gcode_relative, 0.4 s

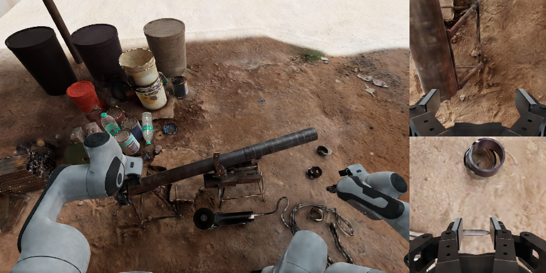R 353 -643 100, 40 12 -91, 20 -98 -4, 32. L 335 274 306, 0 2 -100, -100 0 0, 85. Camera -70 -4 1098, 63 -4 -77, -10 -100 -3

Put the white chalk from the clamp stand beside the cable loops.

T1 G91 G1 X-2.7 Y-30.8 Z-22.0 A-1.2 B-0.3 C0.6 S0.4
